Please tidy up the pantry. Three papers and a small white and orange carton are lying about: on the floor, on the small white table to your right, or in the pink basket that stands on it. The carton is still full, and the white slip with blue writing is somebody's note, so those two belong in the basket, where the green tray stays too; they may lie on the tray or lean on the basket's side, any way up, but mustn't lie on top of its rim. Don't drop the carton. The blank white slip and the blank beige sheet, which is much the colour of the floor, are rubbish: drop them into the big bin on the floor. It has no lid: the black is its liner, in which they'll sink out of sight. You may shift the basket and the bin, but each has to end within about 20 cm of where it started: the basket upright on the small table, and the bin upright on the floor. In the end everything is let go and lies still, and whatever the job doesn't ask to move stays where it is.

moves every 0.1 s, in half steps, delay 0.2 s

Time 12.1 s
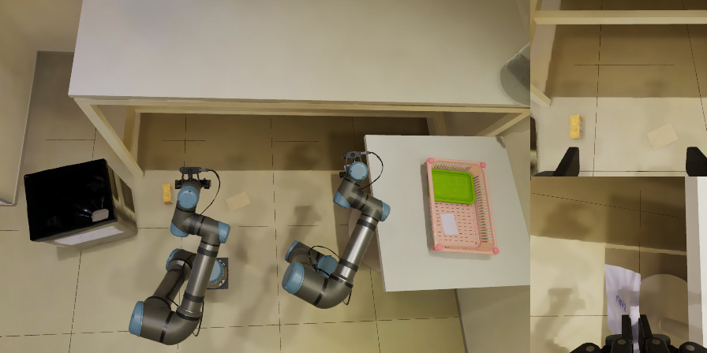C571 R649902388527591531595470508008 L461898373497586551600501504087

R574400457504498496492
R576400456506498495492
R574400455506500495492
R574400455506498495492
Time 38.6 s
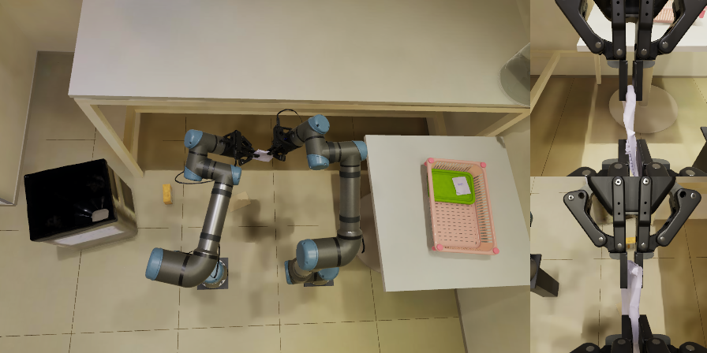C571 R541867396449586498497500600008 L531872395586551502503500400010

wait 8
R500500500500500500540
R500500500500500500540
R500500500500500500540
R500500500500500500540
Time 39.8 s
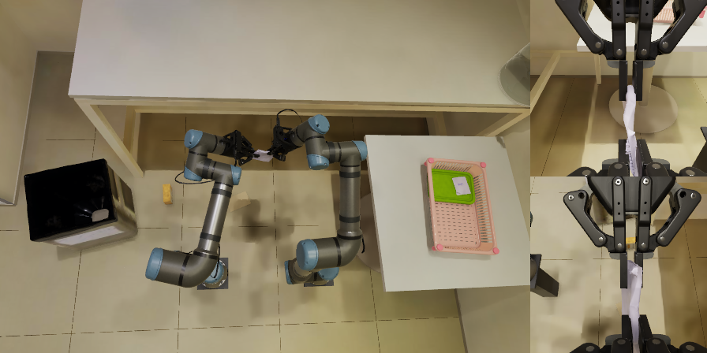C571 R541867396449586498497500600027 L531872395586551502503500400010

R500500500500500500540
R500500500500500500540
R500500500500500500530
R500500500500500500519
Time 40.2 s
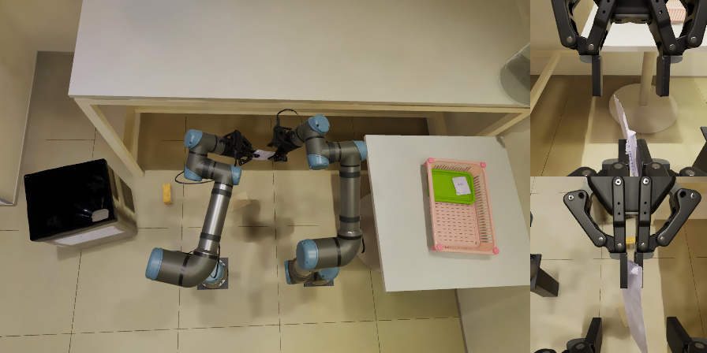C571 R541867396449586498497500600069 L531872395586551502503500400010

R500500500500500500507
hold
hold
hold
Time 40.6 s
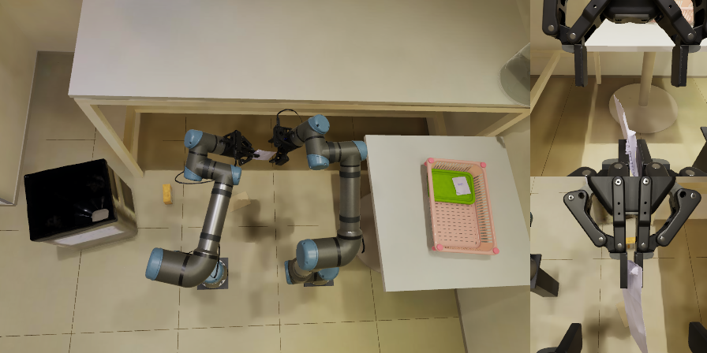C571 R541867396449586498497500600088 L531872395586551502503500400010

hold
hold
hold
hold
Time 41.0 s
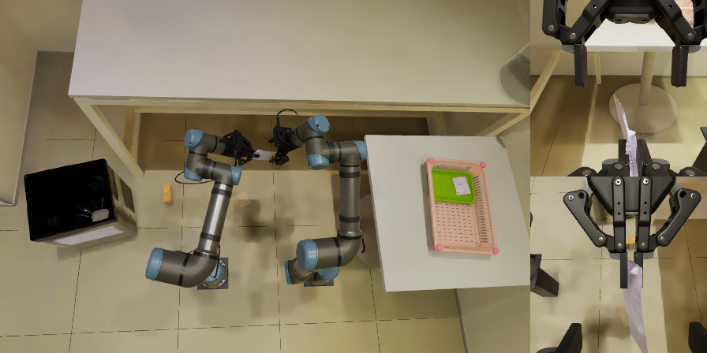C571 R541867396449586498497500600088 L531872395586551502503500400010

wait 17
L485508513502496502490
L446530549507488509490
L381562598512476523490
L306594639517464534490
L228616657519456546490
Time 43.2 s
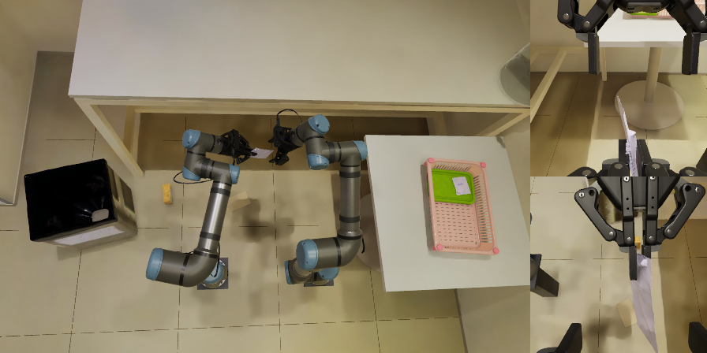C571 R541867396449586498497500600088 L523877402582556510509503400010

L301582604513470531490
L254592590510466539490
L182610573507458548490
L211600562504462544490
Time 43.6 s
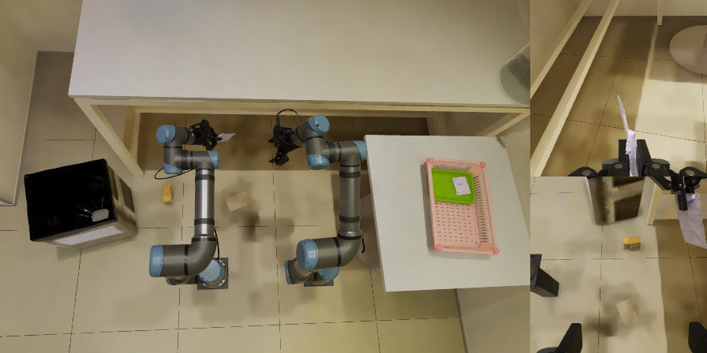C571 R541867396449586498497500600088 L475897426559573534531519407010

L183600521498464544490
L132608473493460551490
L168596470492464545490
L177592423486464544490
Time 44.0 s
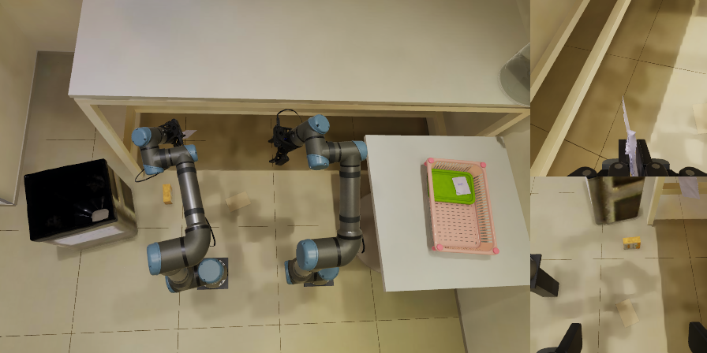C571 R541867396449586498497500600088 L411917429523587544547530417010

L162592372480464544490
L195582379482466538490
L237572353479470532490
L254566329477470528490
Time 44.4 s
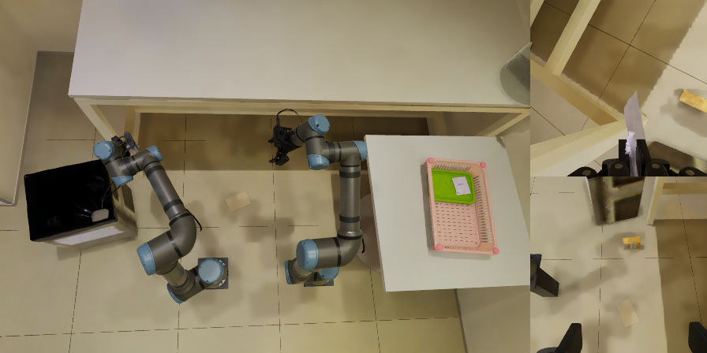C571 R541867396449586498497500600088 L358932410493593536555534424010

L280560344478474526490
L336544357480480520490
L374536378483484516490
L373536370483484514490
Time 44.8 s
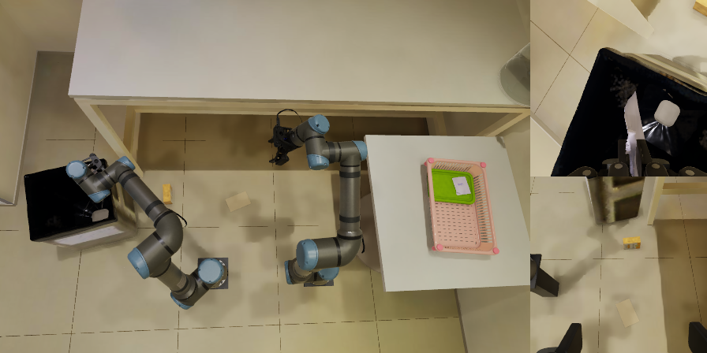C571 R541867396449586498497500600088 L327940388477594524560533428010

L446516443492492505490
L487502485
hold
hold
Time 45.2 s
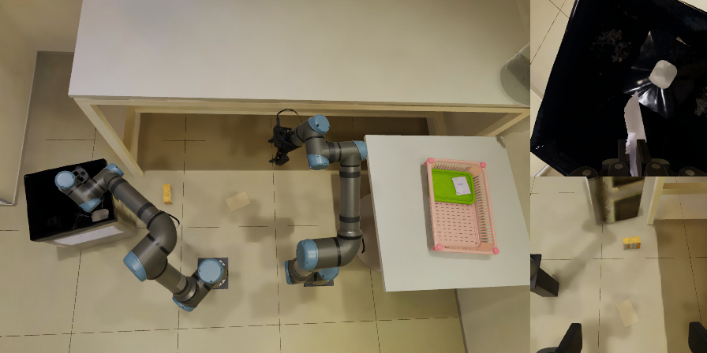C571 R541867396449586498497500600088 L311945371470594515564531430010

hold
hold
L500500502500500502540
L500500500500500500540
L502500502500502500540
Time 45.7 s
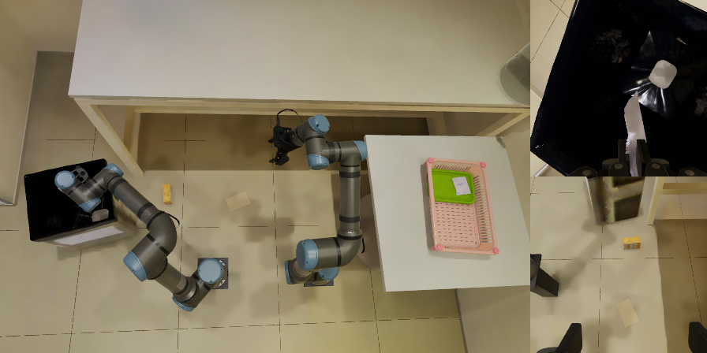C571 R541867396449586498497500600088 L311945371470594515564531430010

L502498500500502500540
L500500500500500500540
L500500500500500500540
L500498500500500500532
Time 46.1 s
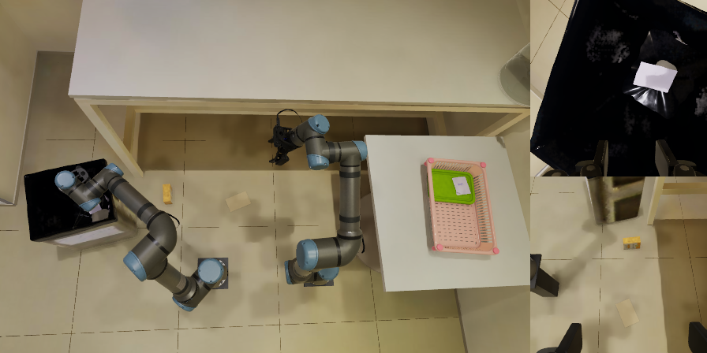C571 R541867396449586498497500600088 L311945372470594515564531429055

L500500500500500500520
L500500500500500500508
hold
hold
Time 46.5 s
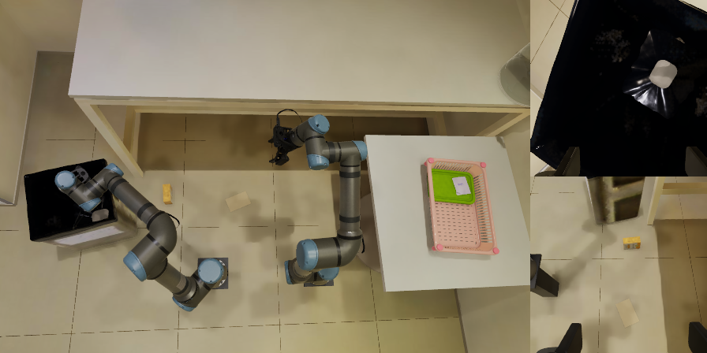C571 R541867396449586498497500600088 L311945371470594515564531430087

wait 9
L505506506502498500500
L520524524508496499500
L543550548518492498500
L569574570526488496500
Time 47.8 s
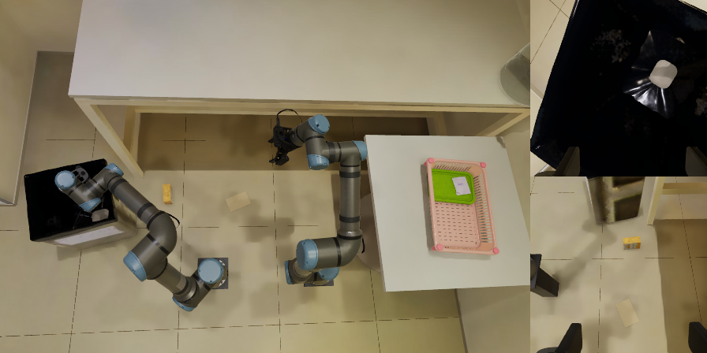C571 R541867396449586498497500600088 L311946373470594516564532431087

L592588582531486493500
L617594583535484489500
L634594577537484486500
L645590564538484482500
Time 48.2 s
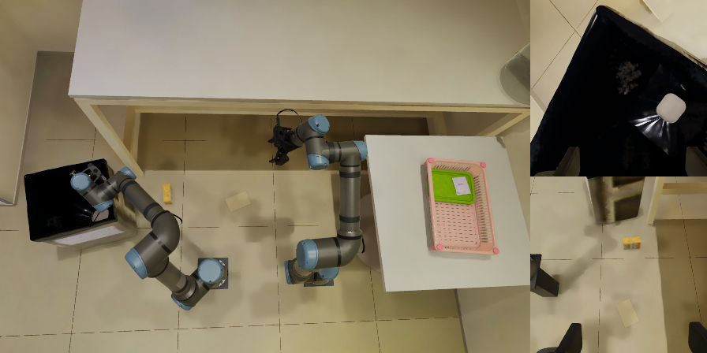C571 R541867396449586498497500600088 L329962388472590532572542445087

L647580550536486482500
L640566533532490481500
L627552520527492483500
L599538510521494484500
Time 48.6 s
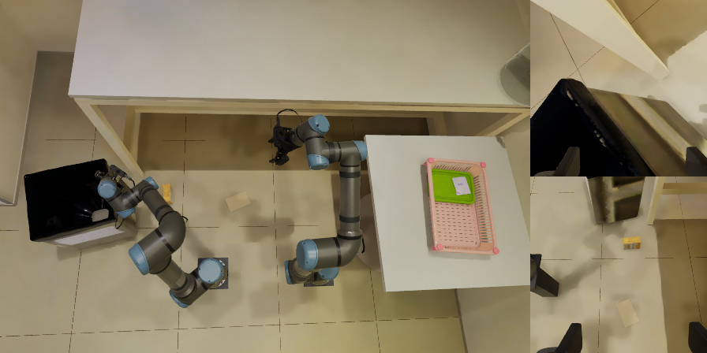C571 R541867396449586498497500600088 L355976396478584550581544461087

L565522504513496491500
L528508501506498495500
L510502499
hold
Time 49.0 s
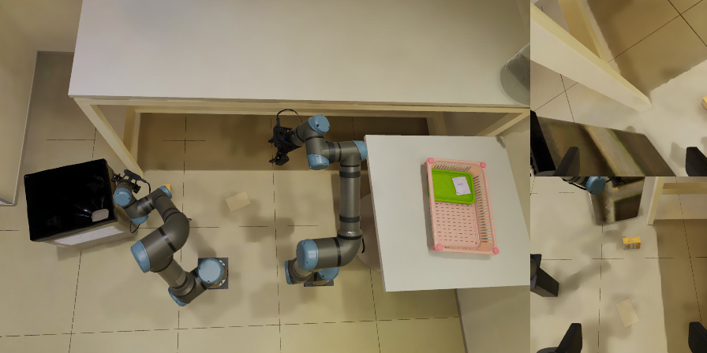C571 R541867396449586498497500600088 L365980397482581555584542466087

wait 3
L500508502
L503526510502496496500
L506554520505492493500
L513584529509488489500
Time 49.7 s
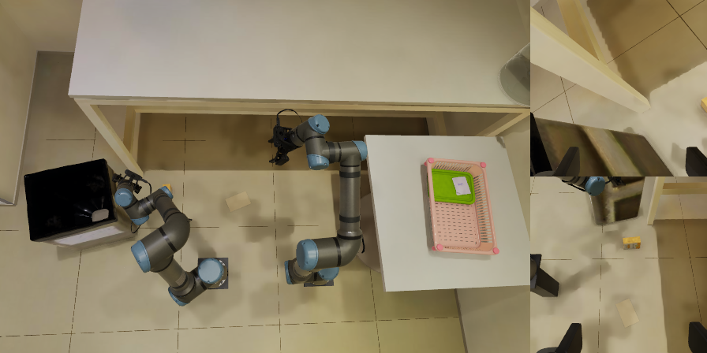C571 R541867396449586498497500600088 L366981398481581556584542467087

L519608532511486485500
L527628532512484481500
L537644527512482479500
L546654520514480479500
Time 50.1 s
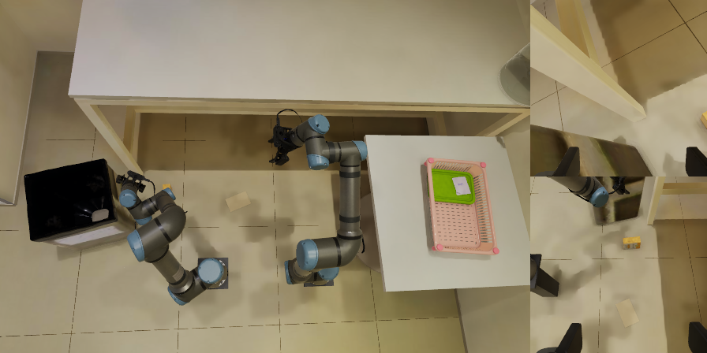C571 R541867396449586498497500600088 L369999404484578560591535479087

L555658509514478477500
L564658498516478474500
L571652485513480473500
L576642475514480475500
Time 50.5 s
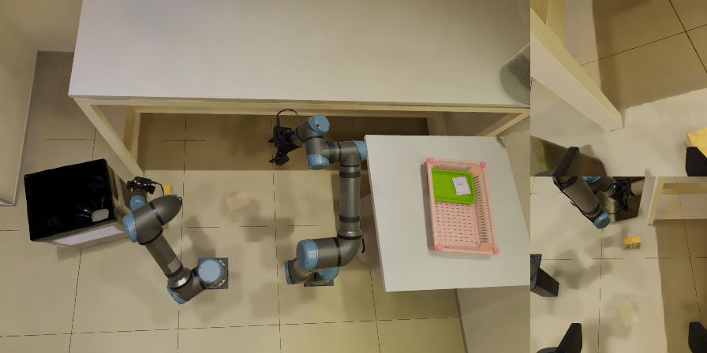C571 R541867396449586498497500600088 L377999406486575564597525492087

L575628465512482475500
L572614459512484477500
L564596458510486479500
L556576460506488483500
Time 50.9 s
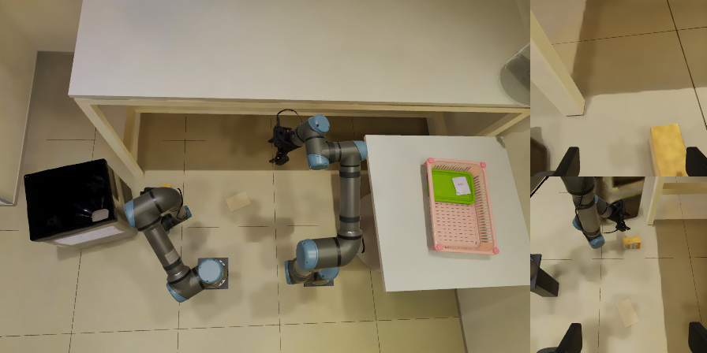C571 R541867396449586498497500600088 L390999400489571569599510505087

L545554468505492485500
L528534479503496492500
L515516489
L504506496
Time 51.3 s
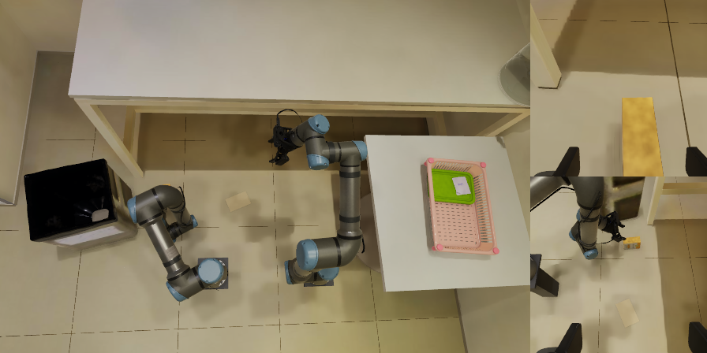C571 R541867396449586498497500600088 L399999395492569572599500511087

hold
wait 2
L501544514
L506622540
L511656547
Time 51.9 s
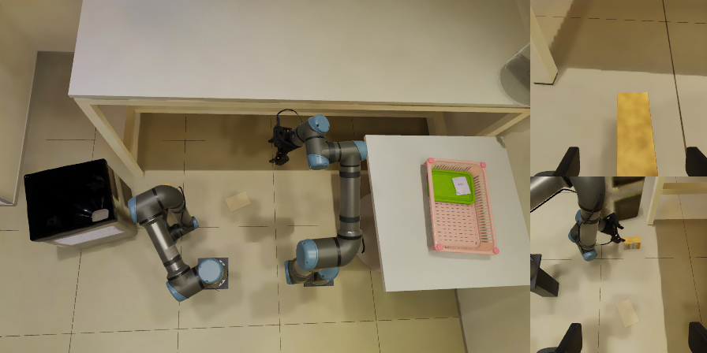C571 R541867396449586498497500600088 L399999395492569572599500512087

L509606527
L504534504
hold
hold
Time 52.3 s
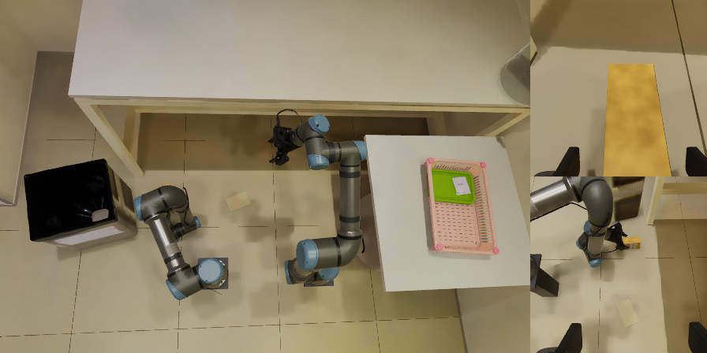C571 R541867396449586498497500600088 L400999401492569572599500511087

hold
L500500500500502500460
L500500500500502500460
L500500500500502500460
L500498502500500500460
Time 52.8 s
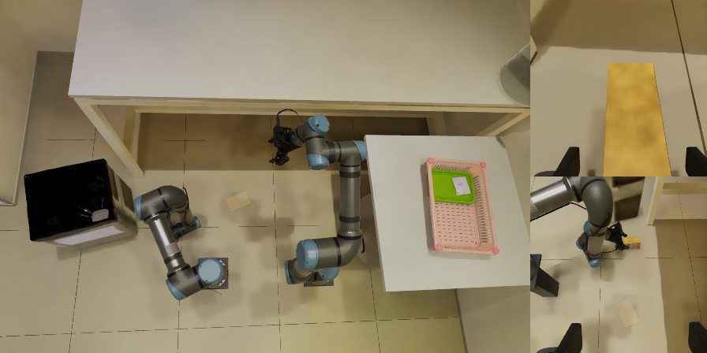C571 R541867396449586498497500600088 L400999400492569572599500511065

L498498502500500500460
L498498502500500500460
L500500500500500500460
L500500500500500500460
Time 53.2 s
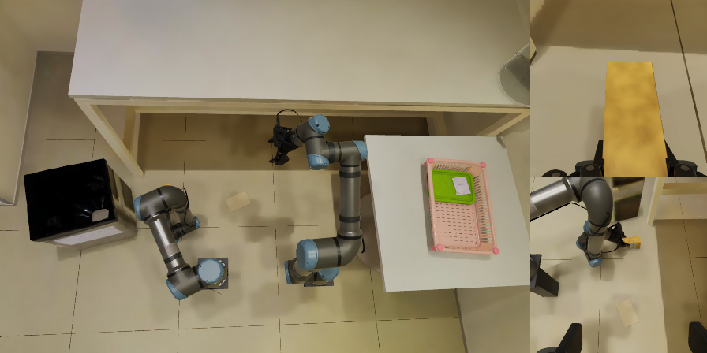C571 R541867396449586498497500600088 L400999400492569572599500511043

L500500500500500500460
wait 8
L508452499500502500490
L516404500500504500490
L542372500500512500490
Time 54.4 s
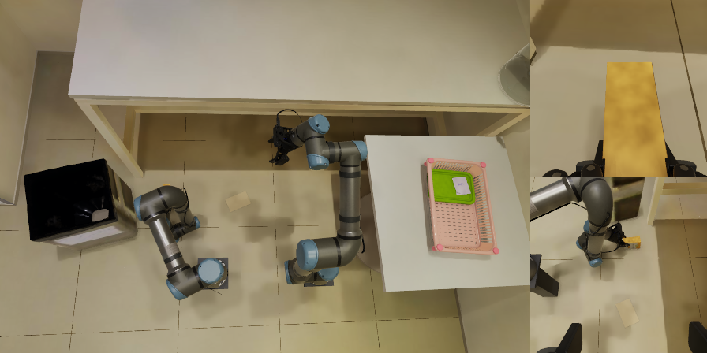C571 R541867396449586498497500600088 L401999400492569572599500510043

L560378502500518500490
L578386498500524500490
L578386500500524500490
L580388500500524500490
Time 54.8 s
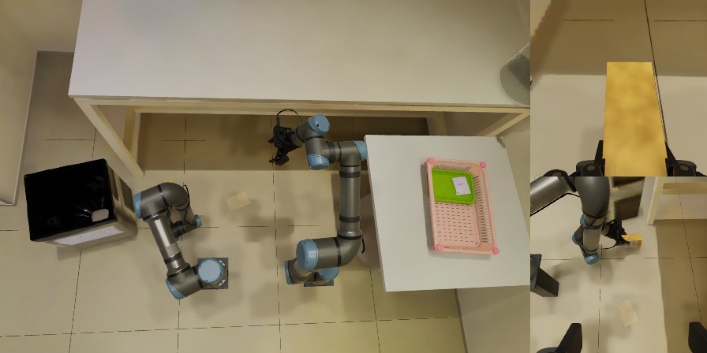C571 R541867396449586498497500600088 L411999400500570572600500499043

L580386500500524500490
L580388498500524500490
L580388498500526500490
L580388500500524500490
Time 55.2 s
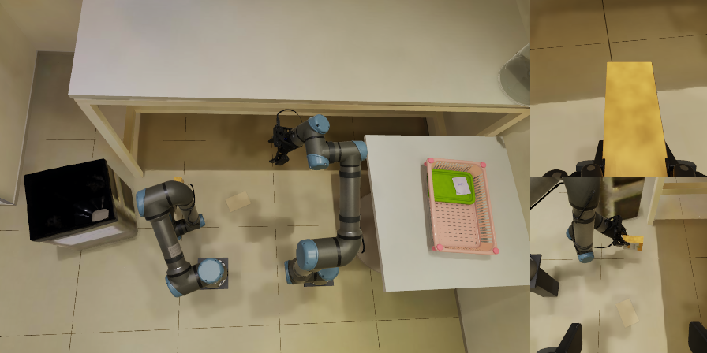C571 R541867396449586498497500600088 L424999400510570571599500486043

L580386500500524500490
L580386498500524500490
L580388498500526500490
L580388498502524500490
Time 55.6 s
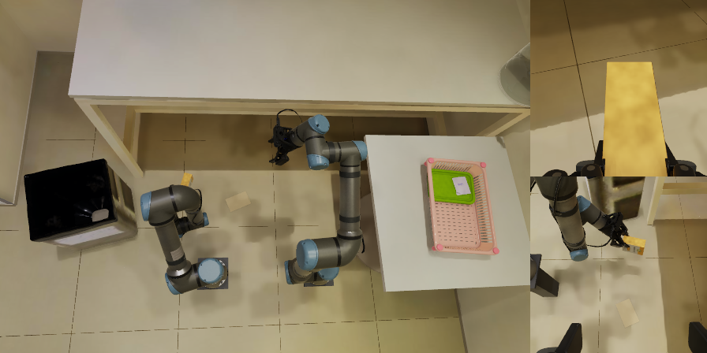C571 R541867396449586498497500600088 L438999400520570569596500471043

L580388498502524500490
L580386498500524500490
L580388498500524500490
L580388498500524500490
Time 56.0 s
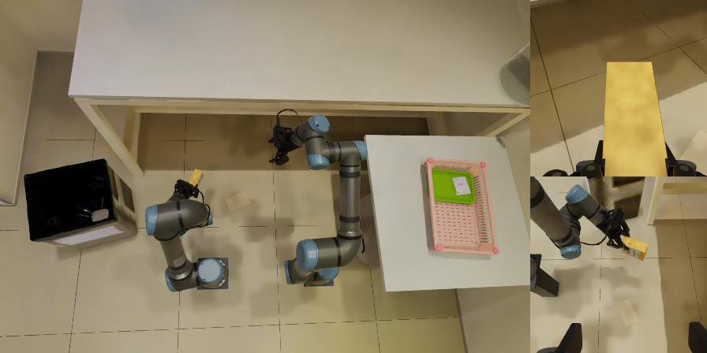C571 R541867396449586498497500600088 L454993400532570564590500455043

L580388496500524500490
L580386498500526500490
L580386498500524500490
L580388500502524500490
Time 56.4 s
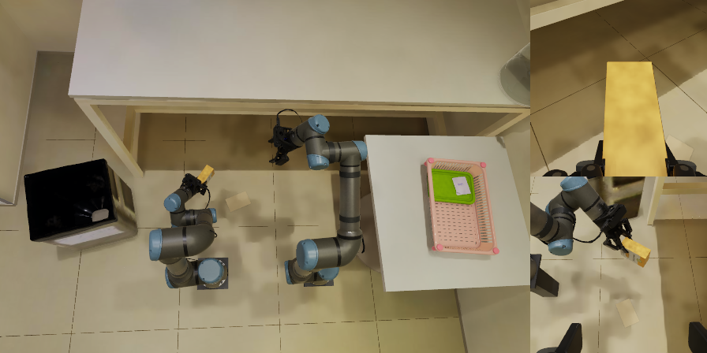C571 R541867396449586498497500600088 L467976399540570559583500444043

L580386498500524500490
L580386500500524500490
L578386498500524500490
L578388498502524500490
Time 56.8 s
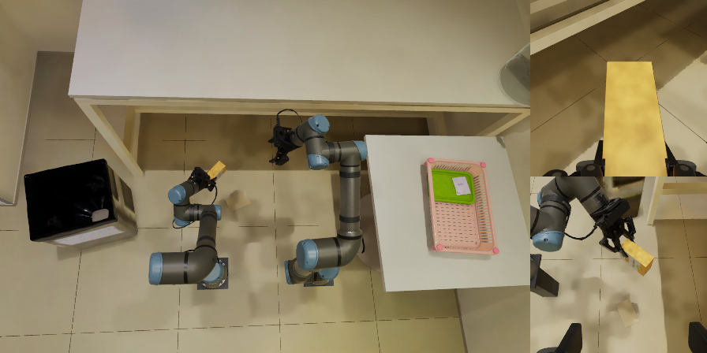C571 R541867396449586498497500600088 L483953399550570552572500431043

L578388498502524500490
L580386498500524500490
L580388498500524500490
L580388498500526500490
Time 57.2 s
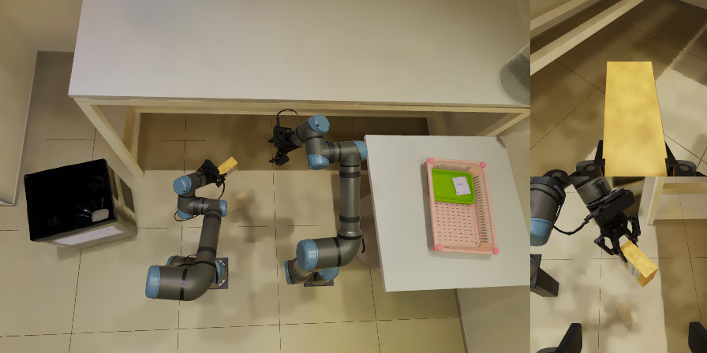C571 R541867396449586498497500600088 L495935399556570545563500422043

L580388498500524500490
L580388498500524500490
L580388496500524500490
L580388496500526498490
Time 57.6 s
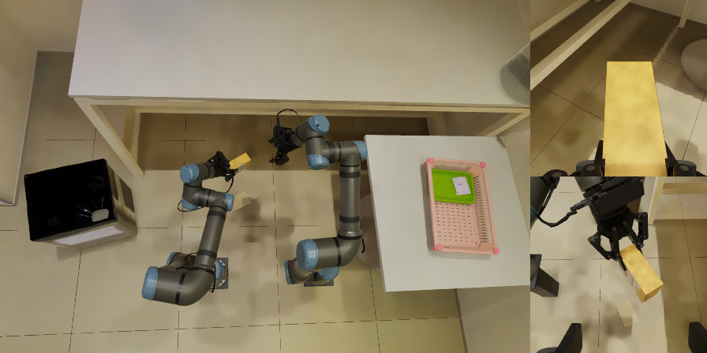C571 R541867396449586498497500600088 L509915398562570536550500414043

L578388498500524498490
L578390498500524500490
L578390498500524500490
L552430499500516500490
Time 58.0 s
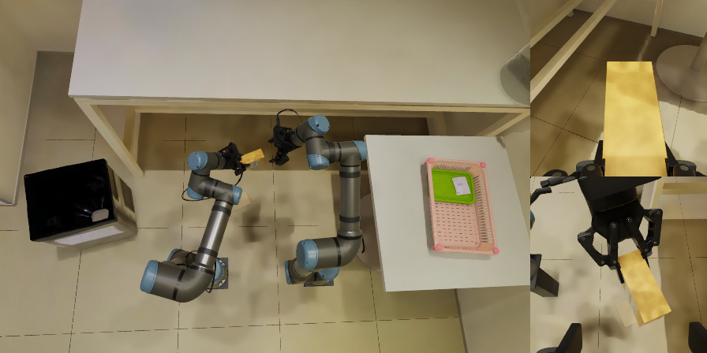C571 R541867396449586498497500600088 L523895398567569526537500407043

L524470500500506500490
L502504500
hold
hold
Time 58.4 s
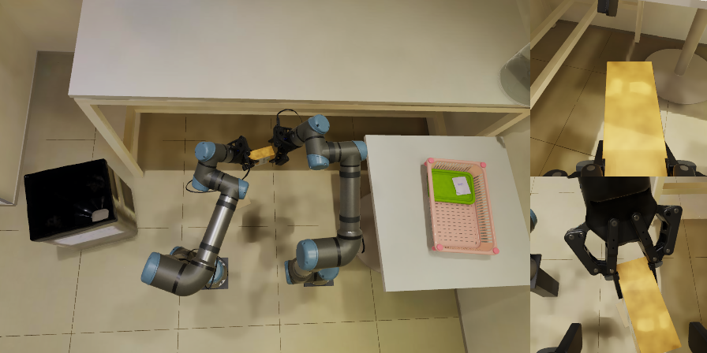C571 R541867396449586498497500600088 L529886397568570522530500405043

hold
R497524508500490498500
R495576527502470496500
R492626539502450496500
R493620535500452498500
